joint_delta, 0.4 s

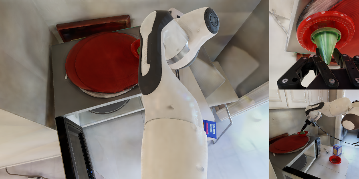R joints 27 40 -45 -73 66 122 -66, 841 39 406, 52 40 -76, -60 80 1, 37. Camera 344 131 923, 45 -3 -89, -7 -100 0

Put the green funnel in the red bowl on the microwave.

R500499515478517523464463
